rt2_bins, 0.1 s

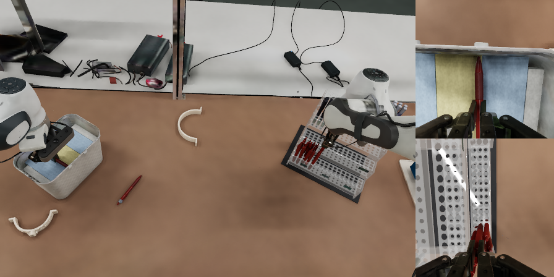R 611 -534 182, 1 -1 -100, -85 52 -1, 9. L 563 409 135, 0 1 -100, -86 52 0, 9. Camera -10 -6 1097, 57 -9 -82, -3 -100 9

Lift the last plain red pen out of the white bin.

0 127 128 126 129 129 129 255 128 128 128 128 128 128 255
